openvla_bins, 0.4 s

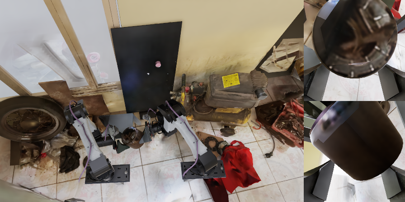R -69 244 1187, -94 33 -1, -4 -8 100, 87. L -164 256 1178, 93 -12 35, 34 61 -71, 87. Camera 1413, 1 -46 -89

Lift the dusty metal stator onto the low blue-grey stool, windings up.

106 105 146 132 120 130 255 109 109 150 129 125 126 255
